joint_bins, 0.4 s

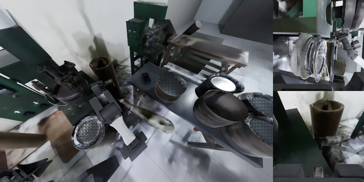R joints 3 122 68 28 12 6, 551 -195 30, 89 -16 -43, -18 -98 0, 16. L joints 52 132 75 -80 62 54, 247 289 33, 48 -82 -31, 10 -30 95, 51. Camera -8 -210 674, 46 -34 -82, -59 -80 0

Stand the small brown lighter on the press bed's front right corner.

128 128 128 128 128 128 39 128 128 128 128 128 128 173
